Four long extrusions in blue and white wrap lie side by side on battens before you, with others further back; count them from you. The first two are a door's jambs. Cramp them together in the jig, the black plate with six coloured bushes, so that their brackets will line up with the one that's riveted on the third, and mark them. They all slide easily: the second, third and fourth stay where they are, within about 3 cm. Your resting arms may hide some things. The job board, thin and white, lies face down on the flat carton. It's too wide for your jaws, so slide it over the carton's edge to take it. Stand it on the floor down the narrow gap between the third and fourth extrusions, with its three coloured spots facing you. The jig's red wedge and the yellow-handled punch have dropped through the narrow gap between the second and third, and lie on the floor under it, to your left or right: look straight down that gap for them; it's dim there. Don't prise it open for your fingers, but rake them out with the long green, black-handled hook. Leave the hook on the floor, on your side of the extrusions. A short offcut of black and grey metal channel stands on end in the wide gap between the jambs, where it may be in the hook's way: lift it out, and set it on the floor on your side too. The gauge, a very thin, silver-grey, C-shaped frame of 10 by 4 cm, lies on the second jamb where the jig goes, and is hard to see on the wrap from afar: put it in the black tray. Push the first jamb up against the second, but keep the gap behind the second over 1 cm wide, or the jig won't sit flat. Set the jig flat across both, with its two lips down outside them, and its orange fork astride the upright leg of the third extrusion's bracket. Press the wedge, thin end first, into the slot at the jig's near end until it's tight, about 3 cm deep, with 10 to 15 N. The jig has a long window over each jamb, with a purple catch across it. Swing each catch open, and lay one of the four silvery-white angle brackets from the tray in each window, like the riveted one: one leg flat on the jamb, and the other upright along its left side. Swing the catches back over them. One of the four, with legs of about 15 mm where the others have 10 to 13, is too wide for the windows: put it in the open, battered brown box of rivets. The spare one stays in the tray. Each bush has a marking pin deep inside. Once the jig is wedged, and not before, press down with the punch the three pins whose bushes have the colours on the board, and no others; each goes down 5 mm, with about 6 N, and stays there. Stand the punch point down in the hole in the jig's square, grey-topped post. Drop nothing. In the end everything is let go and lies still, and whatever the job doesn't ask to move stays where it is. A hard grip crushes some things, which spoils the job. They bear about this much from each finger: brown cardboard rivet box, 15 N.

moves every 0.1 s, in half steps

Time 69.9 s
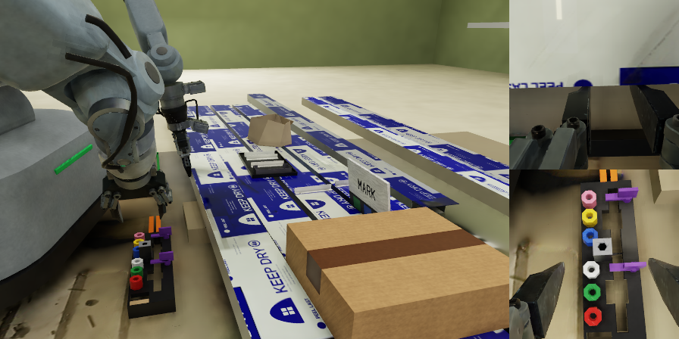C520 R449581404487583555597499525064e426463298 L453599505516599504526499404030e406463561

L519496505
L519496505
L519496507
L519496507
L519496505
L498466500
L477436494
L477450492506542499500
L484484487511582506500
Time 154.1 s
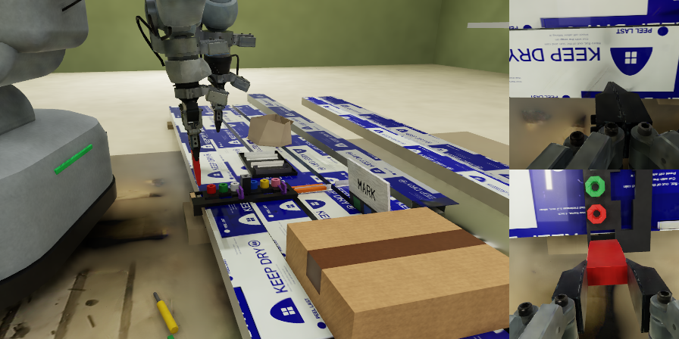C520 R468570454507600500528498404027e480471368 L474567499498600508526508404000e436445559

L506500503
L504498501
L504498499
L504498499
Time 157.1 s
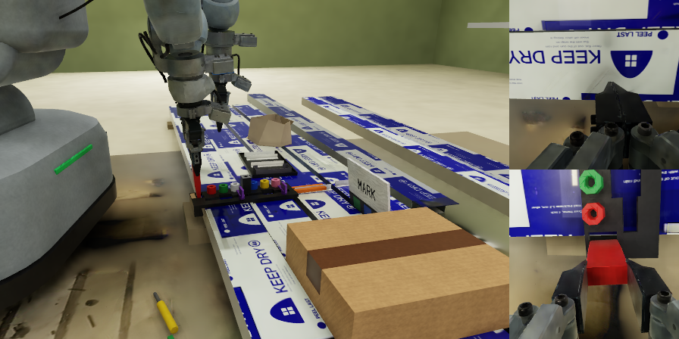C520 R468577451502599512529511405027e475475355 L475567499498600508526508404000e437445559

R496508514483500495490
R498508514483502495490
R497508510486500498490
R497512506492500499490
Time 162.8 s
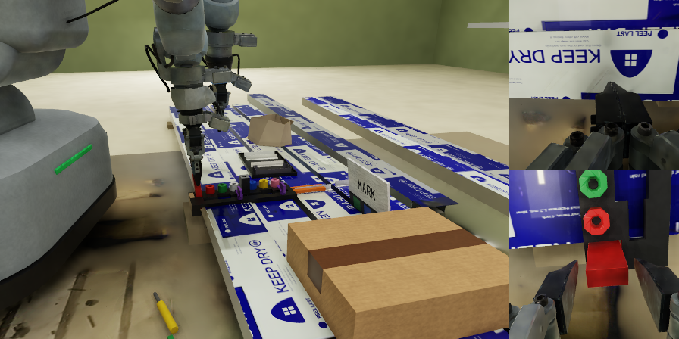C520 R468584454504600497525496403043e476479371 L475567499498600508526508404000e437445559

R500440500
R503444507
R499472480505510505500
R494494446505522509500
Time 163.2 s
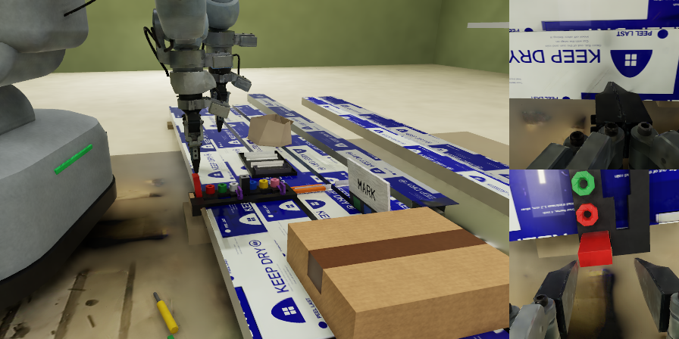C520 R468576452503600497522497403043e477476367 L475567499498600508526508404000e437445559

R496498433506528511500 L508504477
R489496440508526511500e488488417 L517506452502500500500
R493496440506526511500e484486419 L521508439
R493496438506526511500 L521510441502502502500
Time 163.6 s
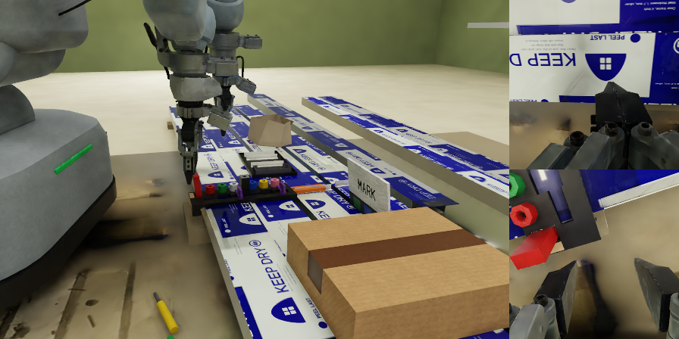C520 R467576435494600501500501400043e473474348 L479568490498600509526509404000e446448554

R493496438506528511500 L521510442504500503500
R493496438506528511500 L523510441
R495496441508526511500 L521510442
R495498439509526509500 L519510444504500501500
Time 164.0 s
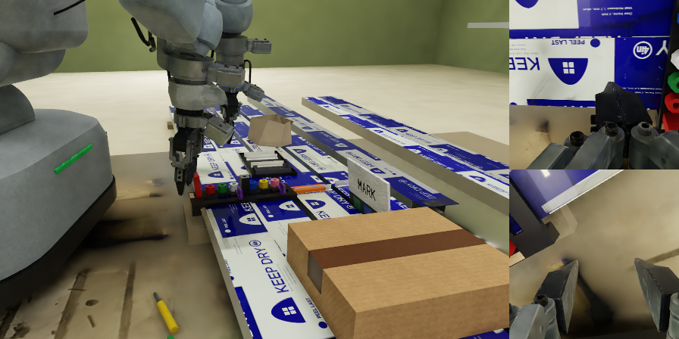C520 R466576423488599506482504402043e467472333 L483569480497599510526511404000e455453546

R495500439507528509500e437504422 L521510442
R495502441506528511500e430508429 L521510439
R497508439506528511500 L523510443502500500500
R501510439508528511500 L521510442
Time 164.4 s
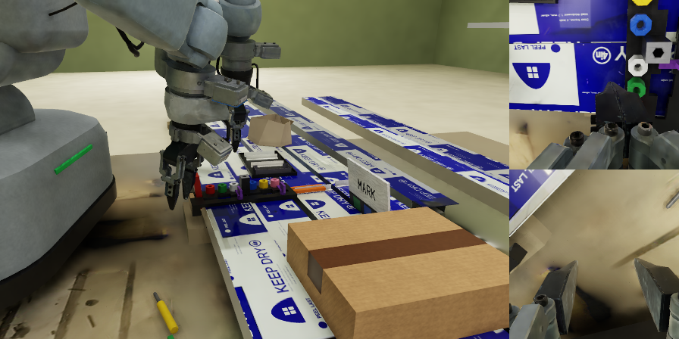C520 R465578409482597515461506408043e453472317 L488571466497599512525513404000e465458534

R501512439506526511500 L519516442502500502500
R506516436505528509500e428506453 L518522446
R507520438507528509500e423512458 L518532448
R503524438506528511500 L515538454
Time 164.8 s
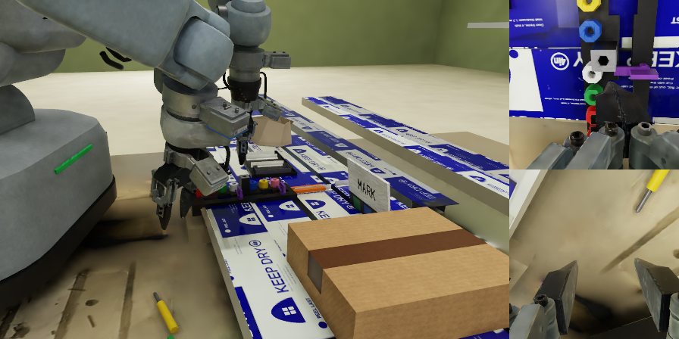C520 R465581397478595521446506416043e442471308 L491574456497599513525513404000e471462524

R511524439506528511495 L506526473
R513526439505526509495 L501510494
R514530437505526509494e446512484
R509532439505526509500e441520489
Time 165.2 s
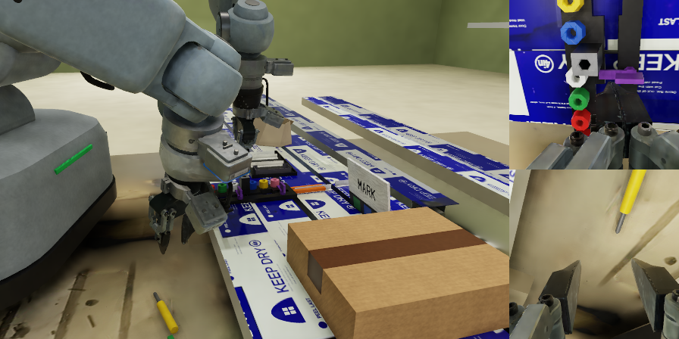C520 R466587384476592530429505429038e432470303 L492577452496599513525513404000e472465520

R506520462503518507500
R507516467503516505500
R510514471505516505500
R507520456501516506500e464520501
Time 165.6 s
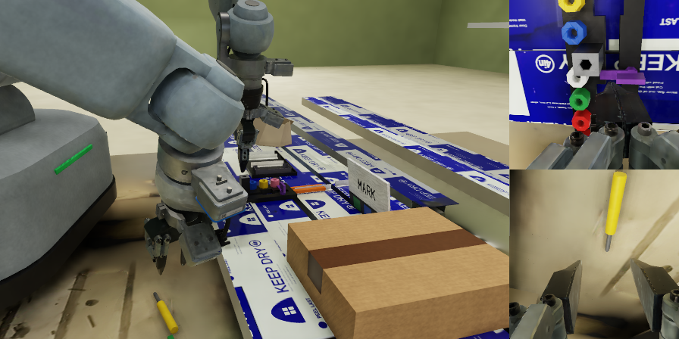C520 R467591376476591535421503438037e426472302 L492578452496599513525514404000e472465521

R505510479501510504500e467526505
R506508487502508502495
R508508489504508503495
R506508485504508503500
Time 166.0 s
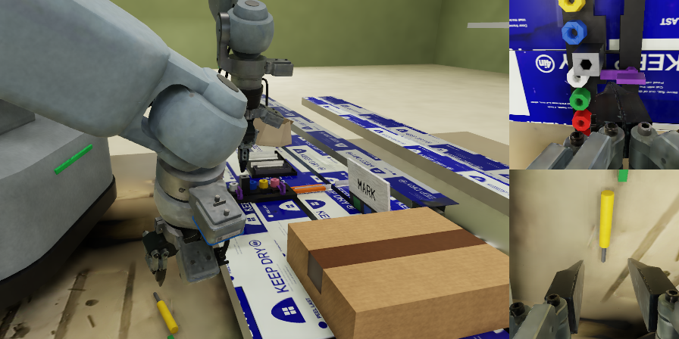C520 R467593372476590537418501443033e422475303 L492578452496599513525514404000e472465521

R504508488502508502500e472524508
R503506492502506502500e470526512
R505504495504506501500
R508504489502506500500
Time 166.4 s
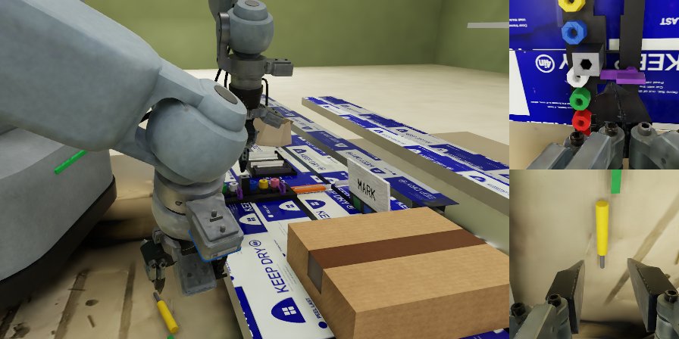C520 R467594370476589539416500447033e417479304 L492578452496599513525514404000e472465521

R506504489502506500500e478520511
R505502495e478520511
hold
R503498505
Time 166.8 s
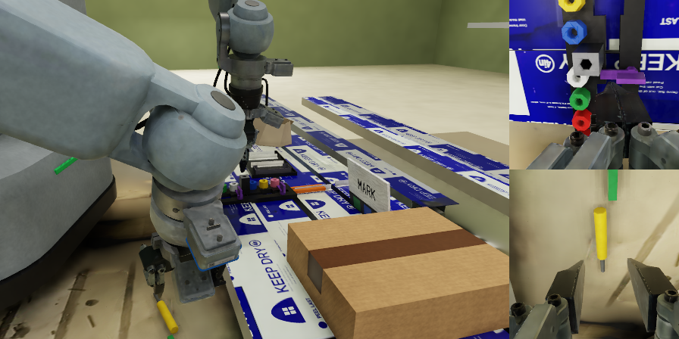C520 R468595368476589540414500448033e415481305 L492578452496599513525514404000e472465520

hold
hold
R496524514 L502520498502500498500
R488550525 L505540497504498499500
R479562529e483556544 L500548498
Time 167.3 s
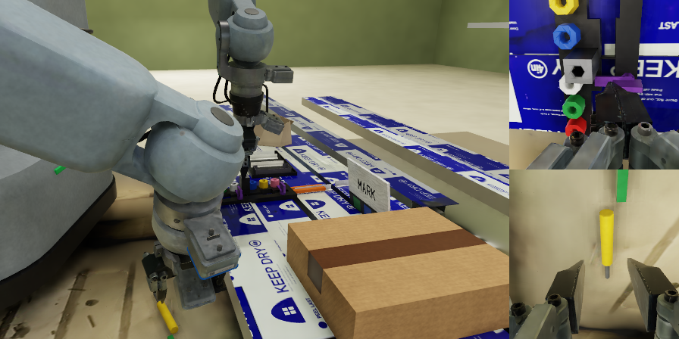C520 R468599371477589540414501448033e415483307 L492581451497599514526514404000e472467519

R478564525e478560549 L499544504
R484552524 L499538504
R489544519 L498536502
R494534513 L490522500
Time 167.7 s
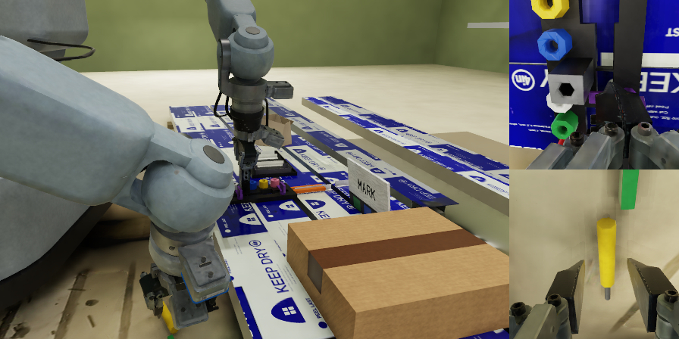C520 R464611376477589540414501448033e412493315 L492589452497599514526515405000e471471516

R490528513e489530531 L480510501e489516504
R495516505e484526526 L472502496e489514506
R497506504 L467500491
L470500485
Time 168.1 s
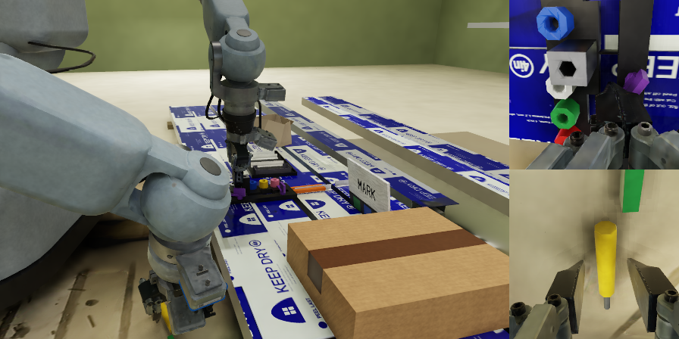C520 R463614377477589540414501448033e410496319 L488590451497599515527515405000e470473516

L476500482
R500500500500498500467 L485502481
R500500500500498500467e492510513 L491502478
R502500500500500500478e492510511 L496500487
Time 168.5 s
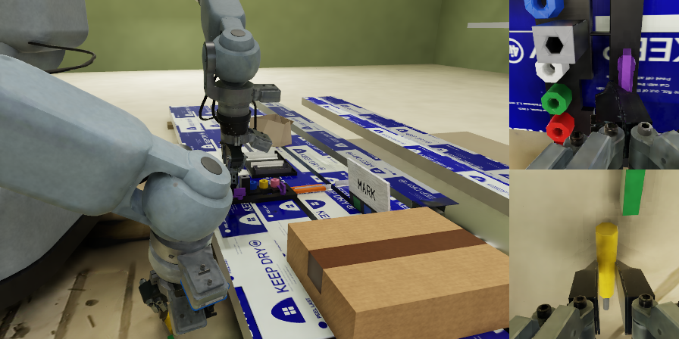C520 R463614377476589540415501447013e410497319 L486590449497599515527516405000e470474515

R500498502502502500489 L497500491
R500500500500500500489 L496496497
R500500498500498500489 L496490501
L498462502
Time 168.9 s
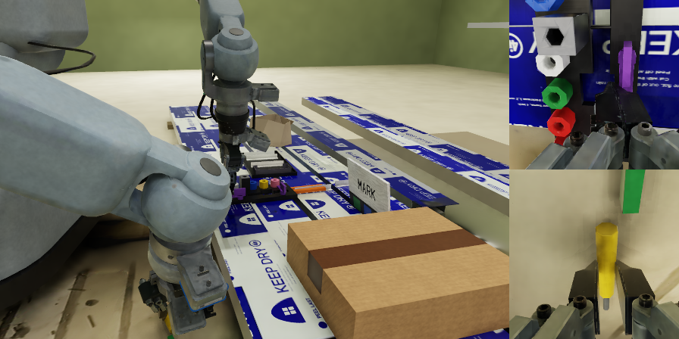C520 R463614377476589540415501448013e409497320 L485589448496599515526515405000e470473515

L502436502
L507450495
R500470502e482498497 L522482501496502499500
R498440502500496498490e474488484 L535500511
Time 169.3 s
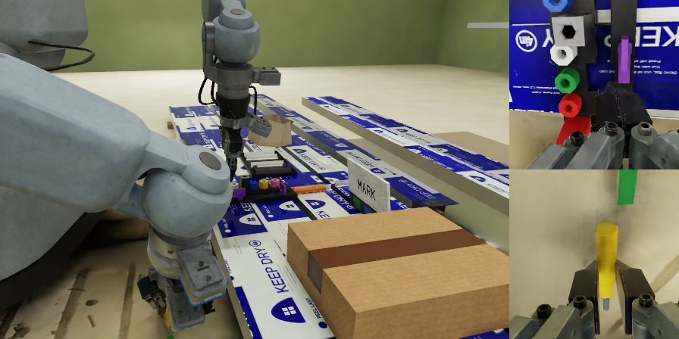C520 R463610377476588540415500447013e408497319 L487581449496599514525514404000e471470518

R504424503501496494490 L550500520498498498500
R504446503 L535500511
R503448509502488486490 L544500517496498497500
R500438512504478476490 L560502519494500497500
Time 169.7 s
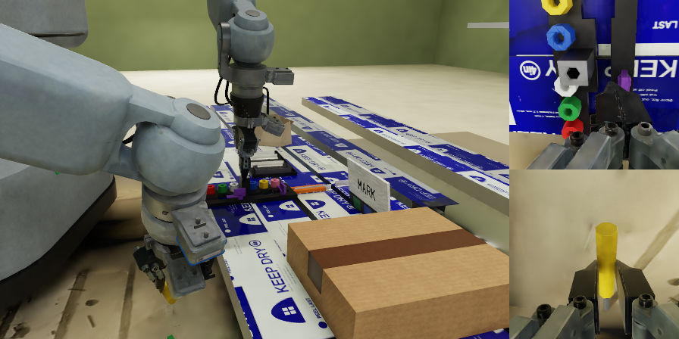C520 R463599377480590539419507442013e404492314 L494582451497599511525511404000e471468519

R502434514505472470490 L577500528494498497500
R499438518506470471490 L573500525
R497442518506472473490 L575502528496498497500
R498444514504472472490 L575502526494498497500e493506503
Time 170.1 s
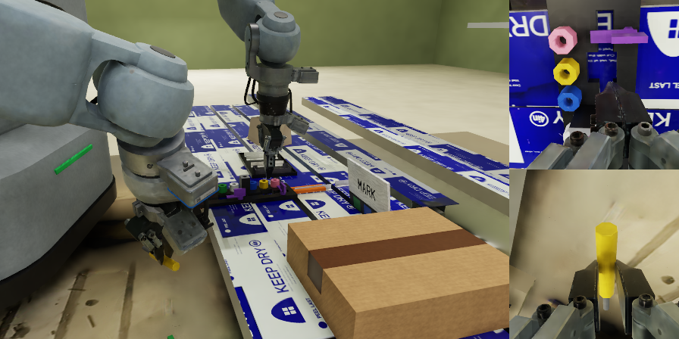C520 R464587380491592539435524428013e399484306 L508582456498600507525507404000e471467520

R499448518505472470490 L563510522494498497500e492516499
R497452518506472471490 L550522520
R495456519506472473490 L523538512
R495458517504472474490e501444466 L510544503
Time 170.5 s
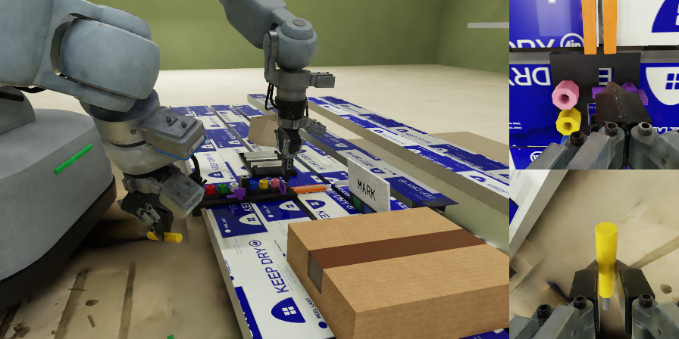C520 R465579382501592540454536419013e395476301 L517586458500600505527504404000e470469519

R497460522504472472490e509442467 L488532500e487528494
R495464519504472472490 L478514501e483522507
R490468523506472475490 L473500492
R489470521504472474490 L471500490
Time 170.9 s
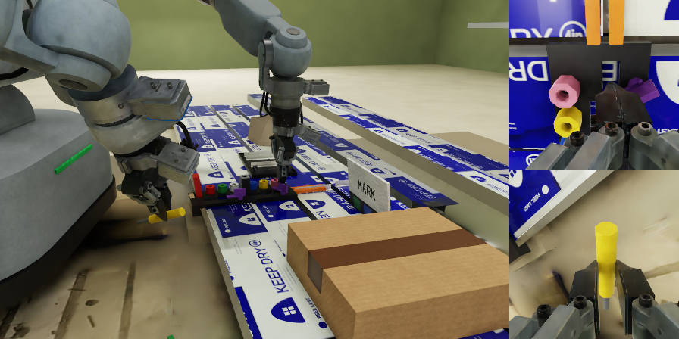C520 R466571386513589545483546413013e396465296 L513590458500600505527505404000e468473519

R491472521504472474490e509452479 L474500484
R492472523506474475490e515452480 L477500480
R495474521504474474490 L485500479
R493474521504472474490 L491502478
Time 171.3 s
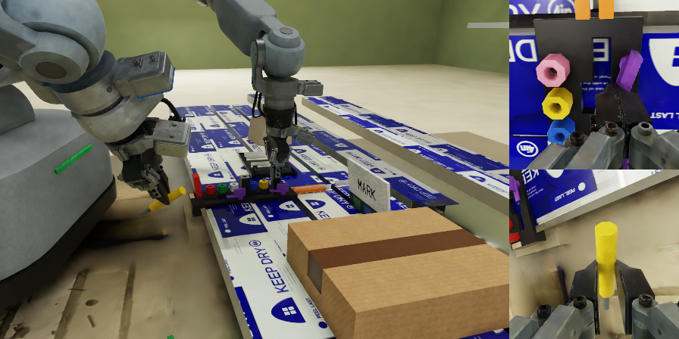C520 R466565390521584550509549413013e397457292 L510590455500600505527505404000e468474519

R490476523506472475490 L496502487
R491478521506474475490 L497502495
R491480521504474474490 L496496499
R491480521504474474490 L495492503
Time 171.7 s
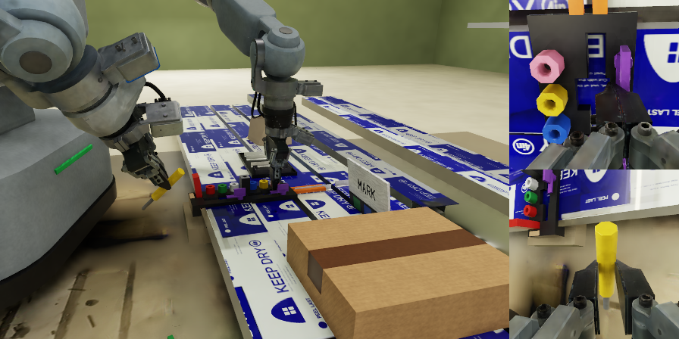C520 R466561394526578556533548418013e397453291 L510590454499600505527505404000e468474518

R493480521504474474490 L497462506
R493482521504472474490 L501434506
R494490513504484486490 L509448497
R495490509502486486490 L507478521496502499514
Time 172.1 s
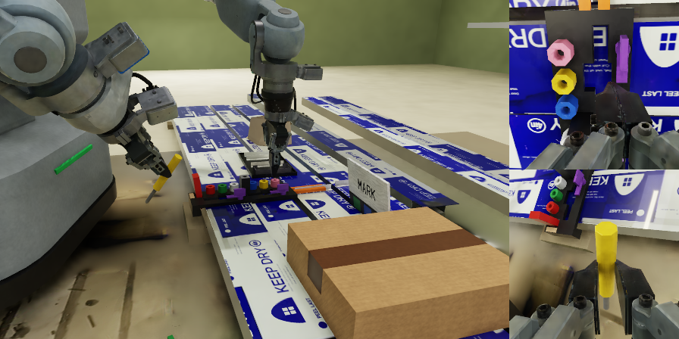C520 R466557399529572563555542428013e398451290 L509581455499600504526504404001e467470523

R498484514504478476490 L501494557498502502506
R493482519504474474490 L506494578498500502505
R494484515504474474490 L506492568e469488546
R496482516504474474490 L506492570498502502500e469490544
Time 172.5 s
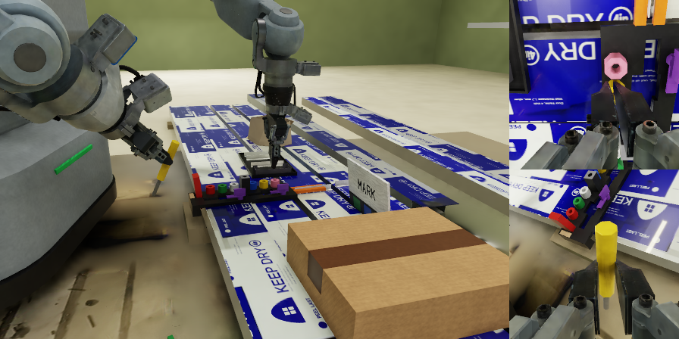C520 R465552403530564571574531441013e398450290 L510580469498600502525503403004e462467532

R498484516504474474490 L500494567
R497484518504474472490 L502496569498500502500
R499484518504474472490 L502494569496502501500
R497482518504474474490 L505492572496502501505
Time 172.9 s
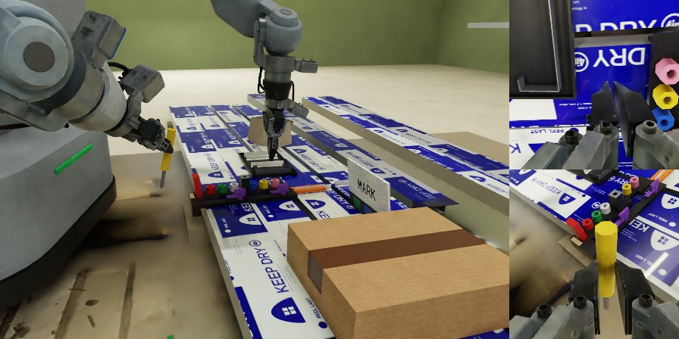C520 R464549407528557577588518455013e398451290 L509580481496600500524501403004e457464539

R499482518504474474490 L507492574498500502505
R499482520504474472490 L507492572498500502506
R499482520504474472490 L507492572
R498490510502484486490 L507494546
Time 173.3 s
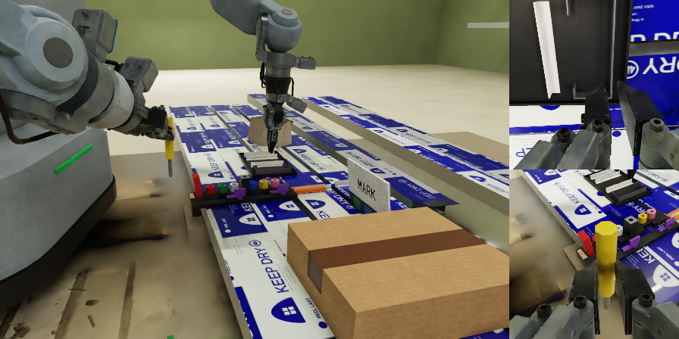C520 R464544411523549584597499474013e399453291 L509579496494600498523499403010e452460546

L506494539500500500500e500476510
L506494539e502472510
L506494555500500502500
L503498533
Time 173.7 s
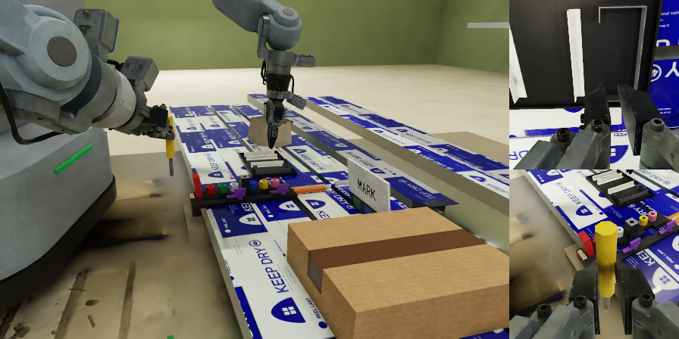C520 R464544411522549584597499476013e399454291 L509579503493600496522498403011e451456548

L504498525500500500505
L505498523500500500505
L504496529e507474505
L505496523e512470502
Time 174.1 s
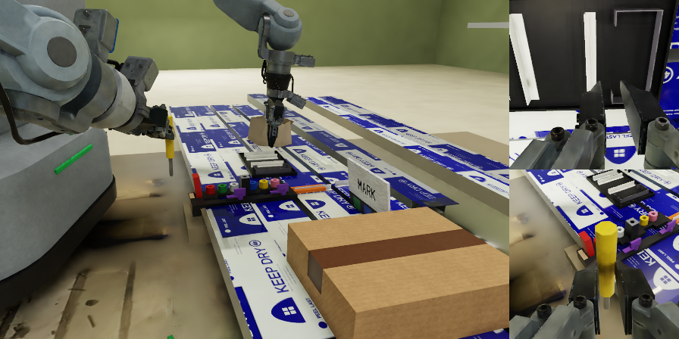C520 R464544411522549584597499476013e399454291 L509578506493600495522497403015e451454549

L505496523
L503498521
L503498521500502500500
L503496519
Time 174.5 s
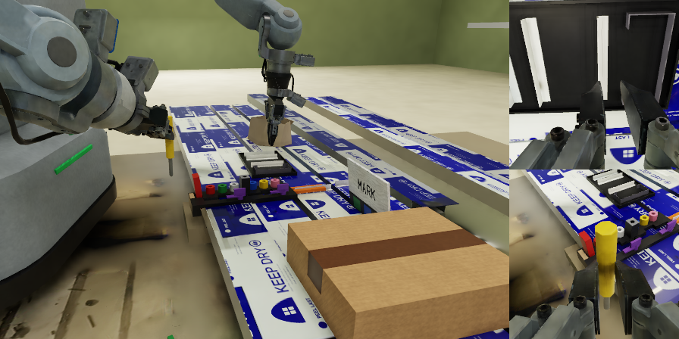C520 R464544411522549584597499476013e399454291 L509578509493600495522497402015e451452549

L504496515e512476498
L503498509e515478496
L505496507
L504498503
